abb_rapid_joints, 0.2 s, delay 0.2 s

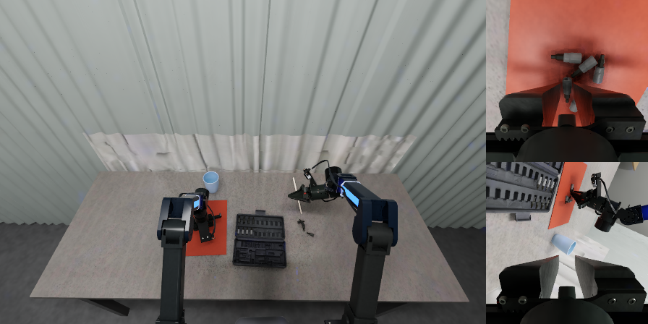R joints -6 127 94 -46 -62 -12, 457 -152 223, 17 87 -46, -29 49 82, 21. L joints -3 140 91 -38 0 162, 428 230 17, 0 0 -100, 25 -97 0, 16. Camera -56 67 1016, 67 -2 -74, -3 -100 0
T_ROB_R: MoveAbsJ [-5.9,126.9,94.0,-46.5,-61.6,-12.3], vmax, fine, tool0;
T_ROB_R: g_MoveTo 21.2;
T_ROB_L: MoveAbsJ [-2.7,140.3,90.7,-37.8,0.2,161.9], vmax, fine, tool0;
T_ROB_L: g_MoveTo 16.1;

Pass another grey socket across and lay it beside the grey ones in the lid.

T_ROB_R: g_MoveTo 21.8;
T_ROB_L: MoveAbsJ [-2.7,140.6,90.7,-37.4,0.2,161.9], vmax, fine, tool0;
T_ROB_L: g_MoveTo 13.4;
